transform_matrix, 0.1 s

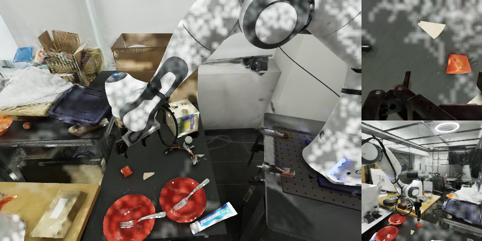R 690 101 127, -3 -1 -100, 48 88 -2, 87. Camera 342 545 725, 24 -74 -63, -95 -31 0
matrix: -0.879 0.476 -0.032 0.690 0.476 0.879 -0.008 0.101 0.024 -0.022 -0.999 0.127; gripper: 0.087

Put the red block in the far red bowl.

matrix: -0.844 0.537 -0.008 0.733 0.537 0.844 0.005 0.128 0.009 0.000 -1.000 0.083
